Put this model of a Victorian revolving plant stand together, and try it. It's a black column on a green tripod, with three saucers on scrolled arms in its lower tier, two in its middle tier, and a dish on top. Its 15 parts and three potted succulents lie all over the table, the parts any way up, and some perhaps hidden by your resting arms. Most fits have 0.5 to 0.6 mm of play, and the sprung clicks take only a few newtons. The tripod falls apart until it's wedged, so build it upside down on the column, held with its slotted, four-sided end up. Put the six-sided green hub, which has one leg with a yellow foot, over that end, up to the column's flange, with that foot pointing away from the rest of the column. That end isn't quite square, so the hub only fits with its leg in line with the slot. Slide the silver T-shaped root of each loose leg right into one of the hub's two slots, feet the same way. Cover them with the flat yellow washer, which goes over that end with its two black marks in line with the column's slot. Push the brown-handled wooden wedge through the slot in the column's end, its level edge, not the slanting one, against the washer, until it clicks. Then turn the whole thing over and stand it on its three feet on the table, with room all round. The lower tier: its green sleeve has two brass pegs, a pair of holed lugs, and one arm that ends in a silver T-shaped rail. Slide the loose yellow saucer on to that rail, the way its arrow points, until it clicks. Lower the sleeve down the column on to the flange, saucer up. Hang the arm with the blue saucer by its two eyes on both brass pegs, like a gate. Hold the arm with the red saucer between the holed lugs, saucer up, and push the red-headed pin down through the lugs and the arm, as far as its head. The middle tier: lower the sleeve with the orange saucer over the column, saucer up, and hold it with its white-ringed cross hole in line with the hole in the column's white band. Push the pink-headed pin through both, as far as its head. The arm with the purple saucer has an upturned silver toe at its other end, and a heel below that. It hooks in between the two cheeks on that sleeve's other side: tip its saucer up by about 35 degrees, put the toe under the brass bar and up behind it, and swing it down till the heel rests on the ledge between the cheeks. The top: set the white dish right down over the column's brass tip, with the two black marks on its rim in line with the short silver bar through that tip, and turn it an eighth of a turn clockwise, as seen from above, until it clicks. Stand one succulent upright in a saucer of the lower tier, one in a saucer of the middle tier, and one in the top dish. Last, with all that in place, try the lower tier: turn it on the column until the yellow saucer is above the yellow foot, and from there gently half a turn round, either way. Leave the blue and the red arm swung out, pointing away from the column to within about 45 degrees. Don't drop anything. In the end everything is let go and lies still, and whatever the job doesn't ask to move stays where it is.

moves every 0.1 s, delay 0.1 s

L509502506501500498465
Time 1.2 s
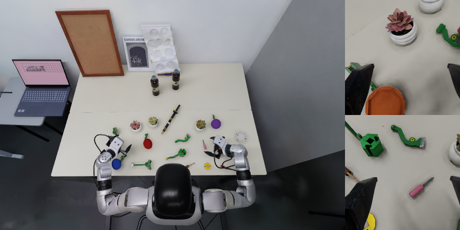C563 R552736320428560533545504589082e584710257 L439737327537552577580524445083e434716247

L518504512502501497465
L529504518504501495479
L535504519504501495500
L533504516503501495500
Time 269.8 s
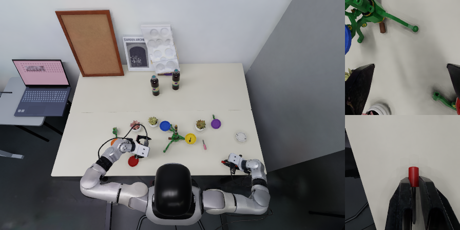C563 R576753300435572523536503593010e589696250 L474730314561577518473542413081e427679265

R501507500500500500491
R500506500
R501506499
R501505498
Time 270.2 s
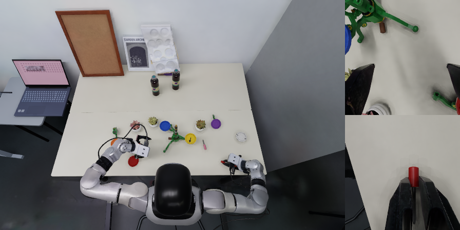C563 R576755300435572523536502593010e589699251 L474730314561577518473542413081e427679265

R501505499
R501505499
R500503499
R501502499
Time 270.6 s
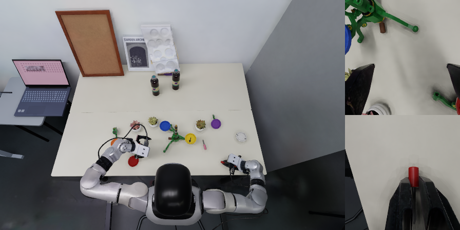C563 R576757300435572524536502593010e588700251 L474730314561577518473542413081e427679265

hold
hold
hold
hold
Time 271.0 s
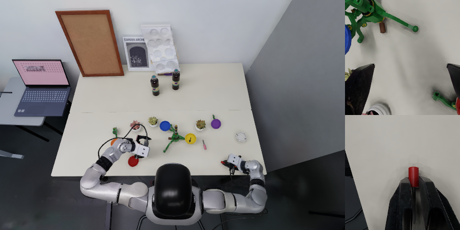C563 R577757300435572523536502593010e588700251 L474730314561577518473542413081e427679265

R500500499500500501526
R500500500500500501526
R500500500500500500519
hold
hold
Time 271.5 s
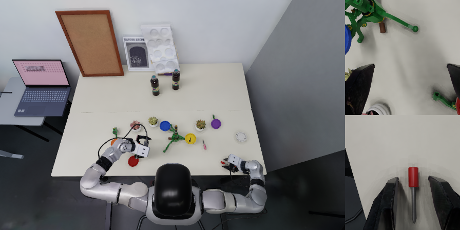C563 R577757300434572523536503593034e588700251 L474730314561577518473542413081e427679265

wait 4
R506493498
R512486496
R517478495502502501510
R518476495504503502510
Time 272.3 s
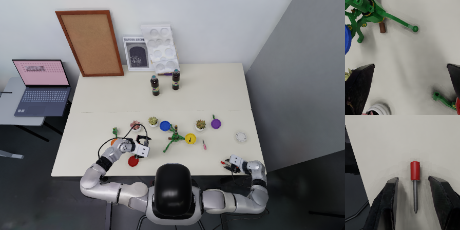C563 R579755298435573522536504593036e589699251 L474730314561577518473542413081e427679265

R512483498504502502506
R505490503504501501500
R502496503
R501498502
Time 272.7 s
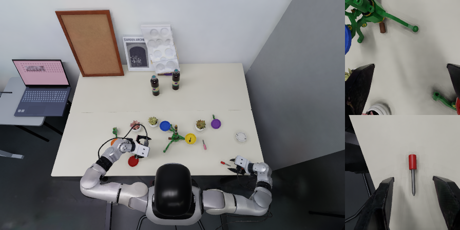C563 R583750296435571525538502593044e589696249 L474730314561577518473542413081e427679265

R501498502
R500498502
R500498502
R501499501
hold
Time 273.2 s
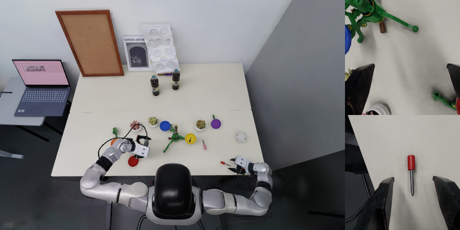C563 R583750297435571526538501593044e589696249 L474730314561577518473542413081e427679265

hold
hold
hold
R495505502
R492509503
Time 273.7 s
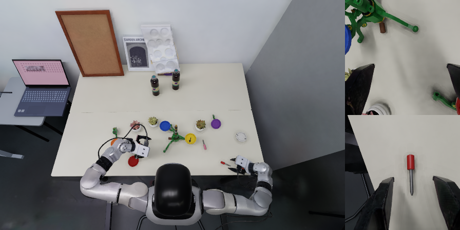C563 R583750297435571526538501593044e589696249 L474730314561577518473542413081e427679265

R489514503499498499500
R488515502
R489514501
R491512500
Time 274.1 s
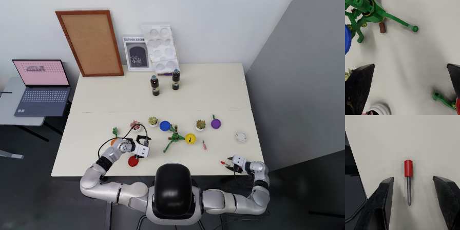C563 R580753299435571527537500593044e589698250 L474730314561577518473542413081e427679265

R492511500
R492510500
R492509500
R493509501
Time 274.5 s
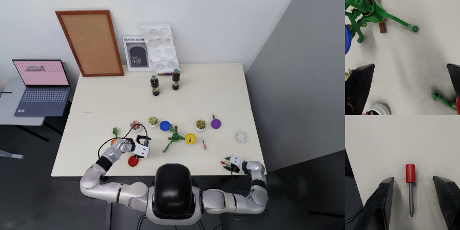C563 R578756300435571526537500593044e588700251 L474730314561577518473542413081e427679265

R495507500
R497505499
R499503498499499499460
R499502498499499499460
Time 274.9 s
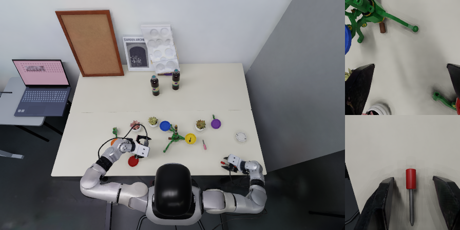C563 R576757300435571526537500593030e588701251 L474730314561577518473542413081e427679265

R499502498500499500470
R499502498500500500489
R499502498499500500490
R500502498499500500491
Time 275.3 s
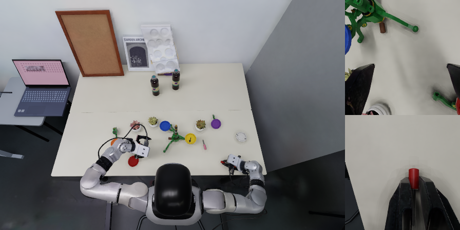C563 R576757300435571526536500593010e588701251 L474730314561577518473542413081e427679265

R500502498499500500491
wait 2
R500498499
R500495499
R503487498
R506480499
R507470501
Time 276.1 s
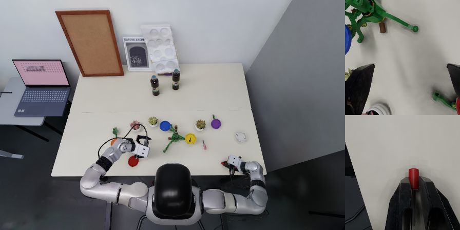C563 R577755298435573524537502593010e589698250 L474730314561577518473542413081e427679265

R507466503
R503474504503500501491
R499485506503500502491
R498492506503500501491
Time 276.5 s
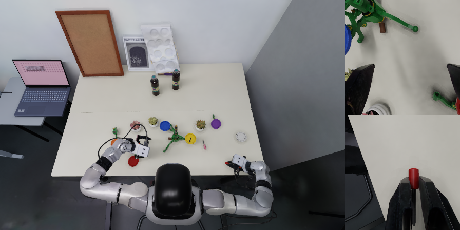C563 R580748297436573524537502593010e590692249 L474730314561577518473542413081e427679265

R500494505
R500495504
R500495504
R500496503
